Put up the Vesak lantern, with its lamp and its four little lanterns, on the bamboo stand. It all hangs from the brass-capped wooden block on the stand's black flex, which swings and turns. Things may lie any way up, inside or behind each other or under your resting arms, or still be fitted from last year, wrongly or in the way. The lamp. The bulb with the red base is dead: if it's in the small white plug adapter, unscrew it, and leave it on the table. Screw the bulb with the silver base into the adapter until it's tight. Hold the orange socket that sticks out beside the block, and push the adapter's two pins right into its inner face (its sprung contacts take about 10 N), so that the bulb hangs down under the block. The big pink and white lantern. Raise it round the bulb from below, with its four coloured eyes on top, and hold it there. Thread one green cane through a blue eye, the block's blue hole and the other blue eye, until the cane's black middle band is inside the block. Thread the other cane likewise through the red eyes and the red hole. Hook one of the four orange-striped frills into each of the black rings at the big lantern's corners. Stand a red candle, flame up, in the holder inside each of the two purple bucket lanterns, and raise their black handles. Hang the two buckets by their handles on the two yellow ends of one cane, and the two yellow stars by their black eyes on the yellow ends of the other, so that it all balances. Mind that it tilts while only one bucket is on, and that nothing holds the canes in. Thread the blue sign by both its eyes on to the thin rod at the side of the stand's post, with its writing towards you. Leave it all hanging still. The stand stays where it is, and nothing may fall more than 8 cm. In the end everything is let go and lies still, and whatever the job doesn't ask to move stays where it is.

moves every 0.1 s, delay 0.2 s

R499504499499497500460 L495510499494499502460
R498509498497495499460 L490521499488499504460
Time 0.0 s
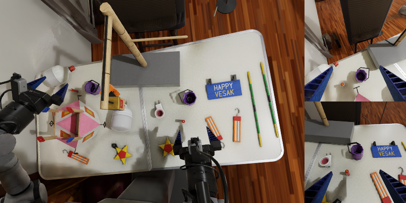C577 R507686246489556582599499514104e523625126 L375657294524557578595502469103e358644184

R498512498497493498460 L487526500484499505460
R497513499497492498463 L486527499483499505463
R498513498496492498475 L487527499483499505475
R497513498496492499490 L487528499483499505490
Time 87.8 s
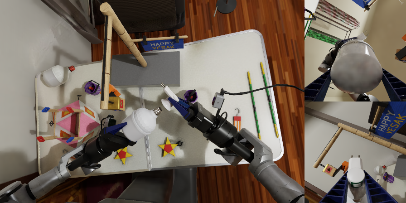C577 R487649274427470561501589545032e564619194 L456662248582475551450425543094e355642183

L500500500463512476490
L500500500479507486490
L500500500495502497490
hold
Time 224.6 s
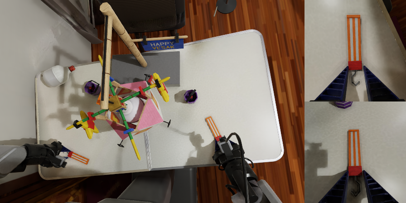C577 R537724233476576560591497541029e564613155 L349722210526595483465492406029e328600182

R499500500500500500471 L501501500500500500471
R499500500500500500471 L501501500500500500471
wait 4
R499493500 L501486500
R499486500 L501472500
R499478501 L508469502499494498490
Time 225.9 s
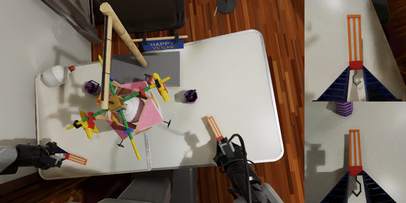C577 R537714233477578558592498539029e566606153 L355709210534592482478489403029e327591183

R489489503491506503490 L522495503493483492490
R488490505492506504490 L522495506493483493490
R488490506492506504490 L522495505492484494490
R488490505491506504490 L522495506492484494490
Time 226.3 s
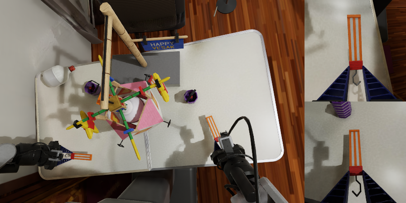C577 R533710233478584550595507530029e569602158 L364707210548586482501479402029e327594182

R488489506492506503490 L522494504491484493490
R489490505492506503490 L522494503490484493490
R488490505491507504490 L522495504490484494490
R489490505491506503490 L522494504490485494490
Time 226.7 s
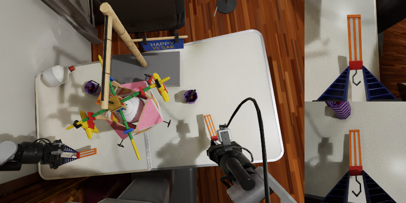C577 R529706234478589540597515519029e571602164 L373705212559579484521465409029e327597182

R489490504492506503490 L521494503489485494490
R489491504492506503490 L520494504489485494490
R489491504491506503490 L521494503489486495490
R489491505491506504490 L521494503488486495490
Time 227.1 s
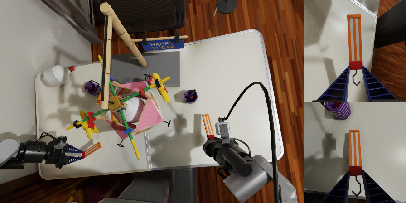C577 R525703235477592531597522506029e572602171 L382702213569571486537449422029e328601182

R490491505492507503490e499508513 L521493504488486494490
R492492504491507502490e498510512 L520493504488486495490
R490491505491507503490 L520494503487486495490
R491491507492507503490 L521493503487487495490
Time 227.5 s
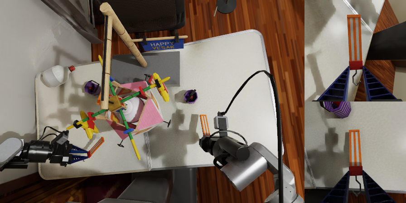C577 R520699236475595520596527494029e572605177 L389700215576564489548434442029e329604183

R490491505492507503490 L520494504487487495490
R491492504491507503490 L520493504487487495490
R491492504491507504490 L520493503487487495490
R491492505491507503490 L520493504486487495490
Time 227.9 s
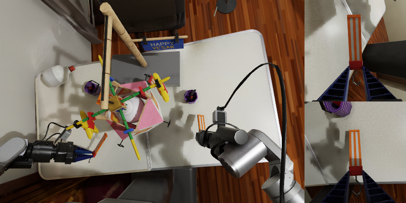C577 R516695237472595510594529481029e571608183 L397697216582557492552422466029e329606183

R491492505491507503490 L520493504486487495490
R490491504491507503490 L519493504486488496490e500501504
R491492504491507503490 L519492503486489496490e500500505
R490492504491507503490 L518492503485489496490
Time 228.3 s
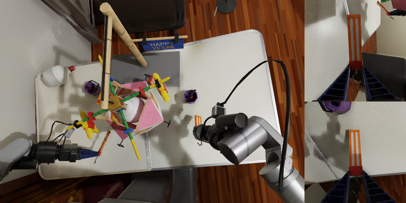C577 R512692238468595500589531467029e569611189 L405694217586551497551414493029e330607183

R490492504491507503490 L518492503485489496490
R490492504491507503490 L519492503485489496490
R491492504491507503490 L519492503485489495490
R491491504491507503490 L518491503484490495490
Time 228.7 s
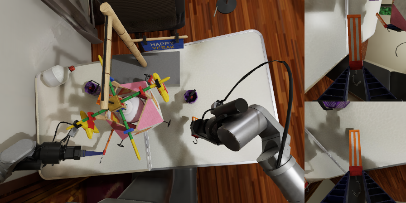C577 R508688240462592490583529453029e567614195 L413690219589546501545414524029e330608184

R490491504491508503490 L518491503484490496490
R490492504491508503490 L518491504484491496490
R490492504491507503490 L518491503483491496490
R490492504491507503490 L517491504484491496490
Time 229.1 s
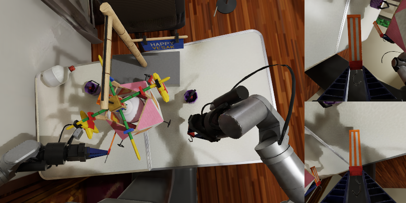C577 R504685241457589484577527443029e565616199 L419688220590542503536420547029e330609185

R490492504491507503490 L517490503484492496490
R491492503491507503490 L517490503483492496490
R491491504491507503490 L517489503483492497490
R490491504490507503490 L516490502482493497490
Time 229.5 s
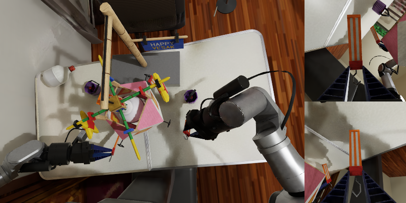C577 R500682242451584477570522432029e562617204 L425684221592539505525433570029e331609187

R490491504490507503490 L515489503482493497490
R490492503491507503490 L515490504483493497490
R490492503491507503490 L514489503483494497490
R490492503491507504490e498495509 L514490502482494497490
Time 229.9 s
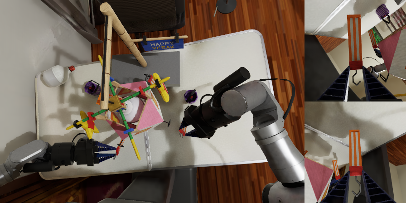C577 R495677243444577470561515422029e560618208 L432679223593537505513456589029e331609190

R490492504491507503490e499494509 L514490502482494498490
R496496503494505501490 L508494501490497499490e500496509
R494495503494504502490 L508493502490497498490
R492493503492506502490 L510492502484495498490
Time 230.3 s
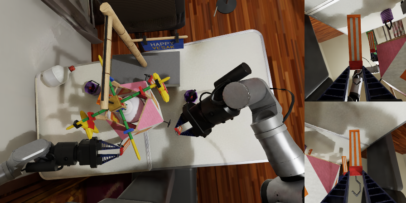C577 R492675244438572468555509417029e559618210 L437676223593536503507473596029e331609193

R490491504491507503490 L513489502482494498490
R491491503491507503490 L513489502483495498490
R495495503495504502490e500496504 L507493501490497499490
R499499502e502495503 L503498500
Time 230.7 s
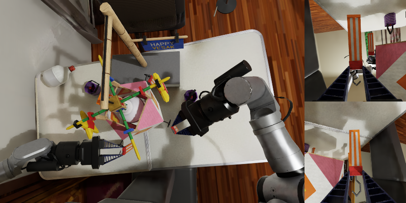C577 R488671245432564465546501411029e558618211 L441673224594534502498499600029e332608196

L500500500
hold
hold
hold
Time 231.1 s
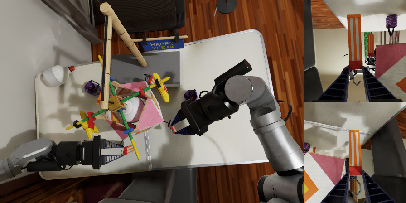C577 R488671245432564465546500411029e557618213 L442672224594534502498500600029e332607197

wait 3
R499500504500499499490 L499499504501499499490
R498500508500498499490 L498498508502499499490
R496500508 L498499509
R497500507 L499499509502499499490
R497501505 L500499508
R497501505e497494508 L500500507
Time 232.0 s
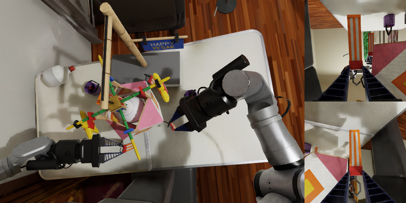C577 R487671248433565464547500412029e556617216 L441672227594533504496498600029e332607197

R498501502e499493507 L500500504
R500502503 L500501504
R499503503 L501503505
R497503504 L501503506
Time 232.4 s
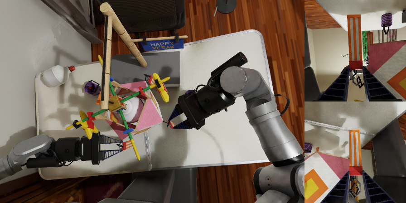C577 R487672250433565464547500412029e555616218 L440672229594533505496497600029e332608198

R498504503 L501504504
R499502502 L500503502
Le501498505
Le500497505
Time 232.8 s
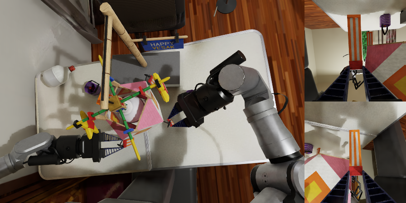C577 R486673251433565464547500412029e553617219 L441673231594533505496497600029e333609199

hold
hold
hold
hold
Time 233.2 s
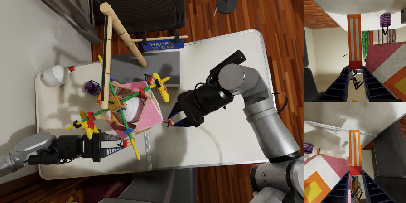C577 R486673251433565464548500412029e553617219 L441673231594533505496497600029e333609200

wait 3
R500503499 L500502499
R500505498 L500505498
R500506497 L500506498499500501490
R500506497 L500506497
R500504498 L501503499
R500502499
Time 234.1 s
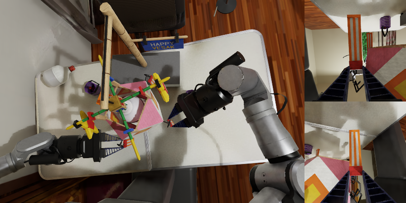C577 R486675251433565464548500412029e553617219 L440675231594534505496498600029e333609200

R500501500500500500519 L501499498500501499519
R500501500500500500519 L501499499500501499519
R500501500500500500517 L502500499500501500517
L502499499
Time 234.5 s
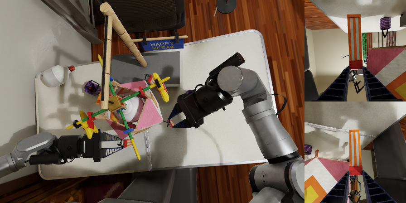C577 R486675250433565464548500412045e553618219 L440676231594534504496498600045e333609200

L502499499
hold
hold
hold
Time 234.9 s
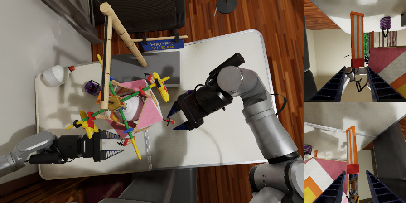C577 R486675250433565463548500412047e553618219 L440675231594534504497498600047e333609200

hold
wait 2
R512500507 L492500499
R523501513 L483500498
R529501518 L473502500
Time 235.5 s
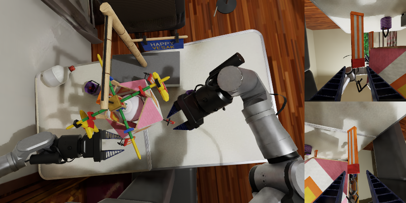C577 R488675251433565463548500412047e552617220 L440675230594533503497498600047e333609200

R530501519 L471502500
R520501513 L480502501
R511504509506498496535 L481504503501498502460
R508507508513495493535e514486496 L475504505502497503460
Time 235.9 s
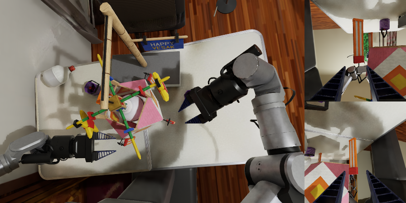C577 R499676257433565464547500412047e551615223 L430676230594534503497498600047e331605197

R505507507516494492522e519484491 L472508509505495507466
R503508503516493492500 L475509513507494509486
R501508501516492492500 L480509514507493510500
R502508501515492492500 L482509514507493511500
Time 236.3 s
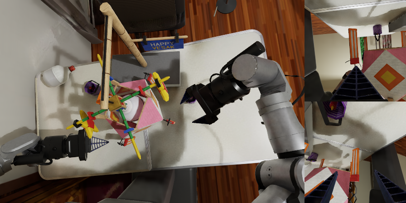C577 R501680261444579474554512417081e555610221 L421679233591541511492491599000e329601194

R502508501515492493500 L484508514506494510500
R503510500515492493500 L485508515506494510500
R505511499515491492500 L485508515507494511500
R505511499515490493500 L485507515507494511500
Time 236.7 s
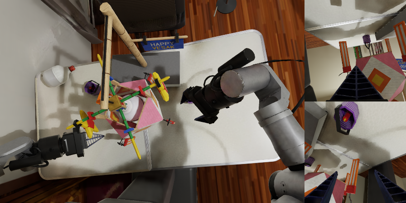C577 R504684263458590490566523429081e561607216 L414683240580554526484478596000e328597191

R507512498515490494500 L486507516507494510500
R509513497514490494500 L487507516507494510500
R509514496514489494500 L488507517506494511500
R509515496514489495500 L490506517506494511500
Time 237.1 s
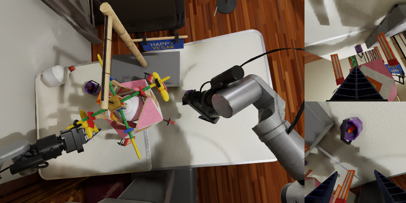C577 R507690263468595505578530445081e565605210 L408687247568562538480465592000e328596189

R510515495514489495500 L492506518506494510500
R510515495514489495500 L493507518506494510500
R507515495514489495500 L493507520506494511500
R506515495514490495500 L494508520506495511500
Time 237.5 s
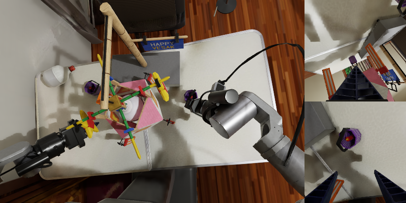C577 R512696263474594522588532465081e568604203 L404690255554568550479454586000e328599188

R503513496514491495500 L497509522506495511500
R502512496514491494500 L497510522505495511500
R498511496514492494500e501515480 L498511524504495512500
R496511497514493494500e499520478 L497513525504495512500e511530508
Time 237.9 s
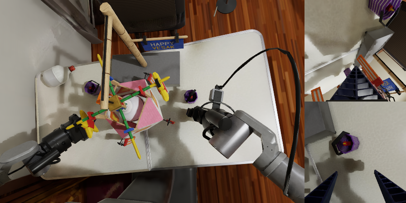C577 R515700263479590537594529482081e569606197 L402694263540571558480445581000e330605190

R494509499515493494500 L496514526504496512500e514533507
R494508500515493493500 L492516527503495512500
R492508499515494493500 L491516529502495513500
R492507500514496493500 L492517526502496512500
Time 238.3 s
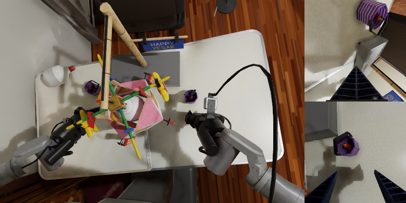C577 R514705264484582554598520499081e568614189 L400700273523573564486437576000e335616194

R494505498508498496500 L494511517501498507500
R495504499507498497500 L493510512500498506500
R497503502508497496500 L491510513500498508500
R497505500506498496500 L494510512500498507500
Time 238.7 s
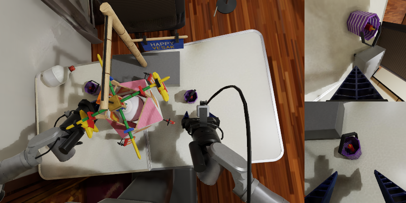C577 R511706265487574566599511507081e564622182 L397705281510574566491434575000e340623199

R498504500505499497500 L494508510500498505500e509511503
R498503499503499498500 L496506506500499503500e506508500
R499503499504499498500 L495504506500499503500
R498502501505499497500 L495504505500499503500
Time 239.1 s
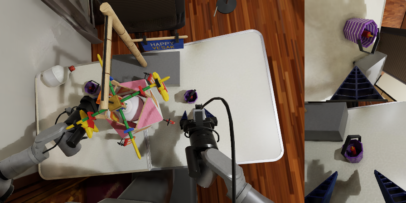C577 R510708265488569571599506510081e561626178 L396708285504575567494434575000e343626202

R498504499504499498500 L497504505500499503500
R498503500504499498500 L496504504
R499503499504499497500 L497503505500500502500
R498502500504499497500 L496504504500500503500
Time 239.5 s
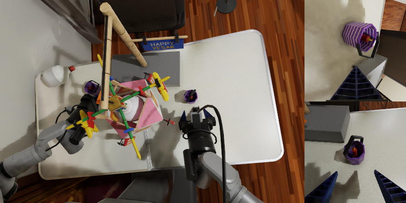C577 R509708266490563577599500513081e558630174 L394710287500575567496433574000e345628203

R499503500503499498500 L498504503
R500502499 L498502501
R501501499
hold
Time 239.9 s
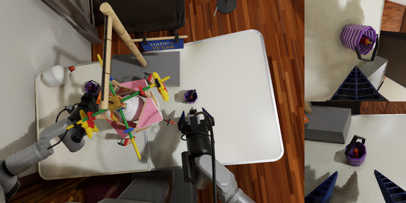C577 R508709266490561579599497515081e557631173 L393711288498574567497433574000e346629204

hold
L499508508
L499516516
L498519518
L497518516
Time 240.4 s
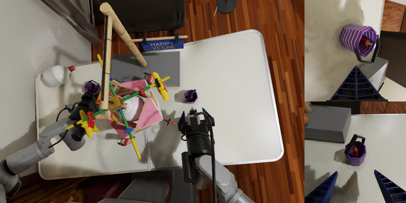C577 R508709266490561579599497515081e557631172 L394714291498574567498433574000e348630205

L498515514
L499513512
L499506509
L499499506
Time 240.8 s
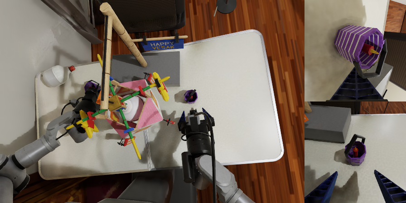C577 R508709266490561579599497515081e557631172 L393720297498574567498433574000e352632209

L500492504
L500488502e497499498
L500486501e496498497
L500486500
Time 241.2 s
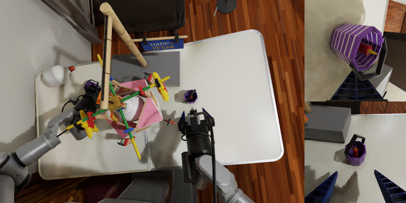C577 R508709266490561579599497515081e557631172 L394717299498575567498433575000e352632210

L498486499
L497486500
L496486500
L496485500
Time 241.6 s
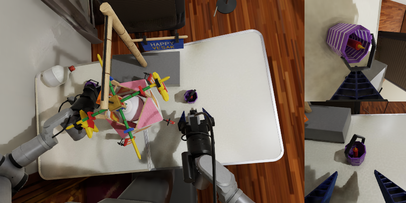C577 R508709266490561579599497515081e557631172 L393713298498575566498434575000e350630209

L495485500
L494486500
L492487500
L491488499
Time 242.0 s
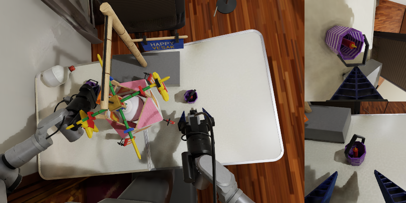C577 R508709266490561579599497515081e557631172 L392708298498575566498433575000e347627209

L490490498
L489491496
L489492496
L490493497e494497492
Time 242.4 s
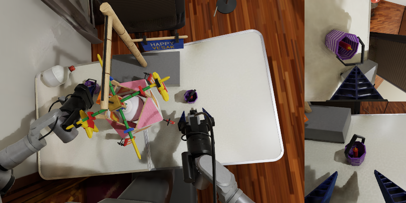C577 R508709266490561579599497515081e557631172 L388703297498575567498433575000e344624207

L492495498e496498492
L491496498
L499497500
L506499502
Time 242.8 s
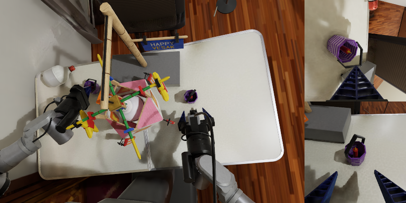C577 R508709266490561579599497515081e557631172 L385701296498575567498433575000e342622206

L510499499
L507500495
L506501492
L505502493
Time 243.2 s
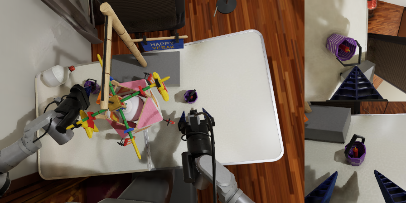C577 R508709266490561579599497515081e557631172 L387701295498574567498433574000e342623205

L504501494
L504501494
L504501494
L503502495
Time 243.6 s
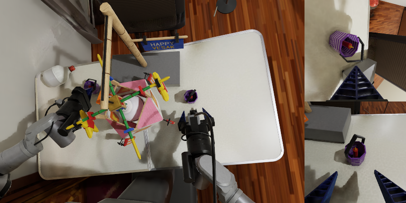C577 R508709266490561579599497515081e557631172 L388701293498574567498433574000e342623204

L502502497
L501501498
hold
hold
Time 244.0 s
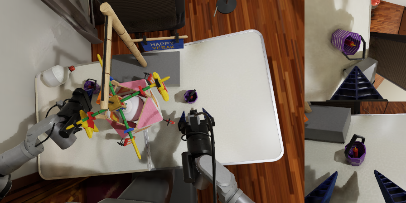C577 R508709266490561579599497515081e557631172 L389701292498574567498433574000e342623204

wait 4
L498498500499507504540
L496497500497513508540
L494494502497516509540
L496494503497517508540
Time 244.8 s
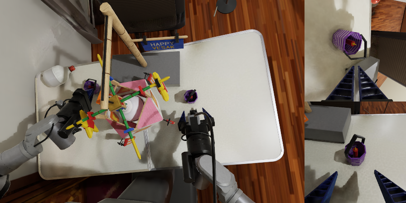C577 R508709266490561579599497515081e557631172 L389701291500576565508435576030e341620205

L493495502498517508538
L493495502498517508523
L492496500498516509508
L493496502499517508500e496485504
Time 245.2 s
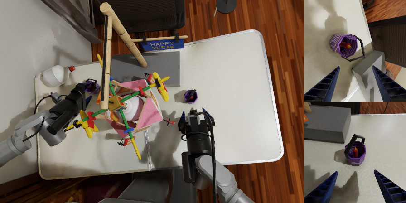C577 R508709266490561579599497515081e557631172 L387700291507579561535441573080e338612209

L493498500499517507500
L490498500500516507500
L490499498501517507500
L489501497502518507500
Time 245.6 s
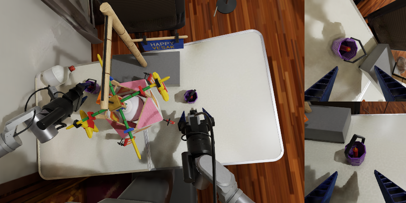C577 R508709266490561579599497515081e557631172 L385699291513581557558447562081e336605210

L488503496503517506500
L488504496504517506500
L487506494506517506500
L487507493507516506500
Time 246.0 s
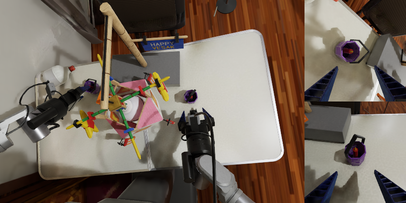C577 R508709266490561579599497515081e557631172 L381700289522579557578451538081e334600209

L486510490507515507500
L487511490509514507500
L489510492510513508500
L492510492510511508500
